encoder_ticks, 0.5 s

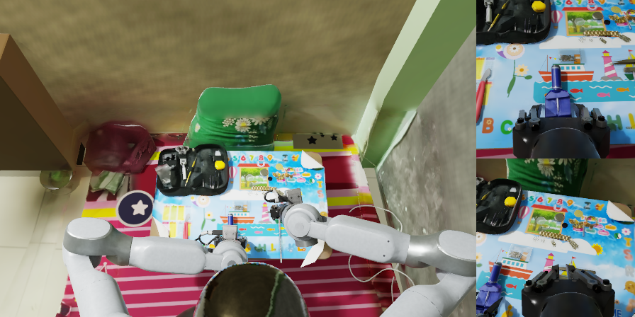R joints 15 40 -68 116 123 -20 60, 481 -125 83, 49 11 -87, 21 -98 0, 13. L joints -2 -60 72 -114 -119 -7 -79, 394 29 13, 47 0 -88, 0 -100 0, 58. Camera 7 25 1304, 47 -1 -88, 0 -100 2
2219,2500,1269,3368,3442,1818,2734,13,2026,1370,2868,750,698,1970,1145,58

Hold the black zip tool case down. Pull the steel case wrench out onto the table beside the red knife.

2222,2530,1270,3343,3438,1806,2728,12,2006,1375,2861,728,680,1973,1132,62
